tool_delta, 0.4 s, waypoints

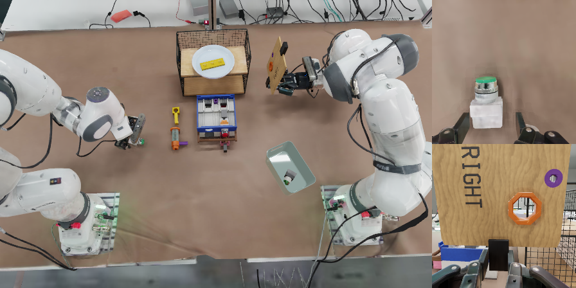R 228 918 693, -100 0 -7, -7 0 100, 26. L -386 1032 474, 0 100 0, -21 0 -98, 58. Camera 1055, -1 91 40, 100 1 0

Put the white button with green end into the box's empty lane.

R500500500500500500474 L504493499500500497496
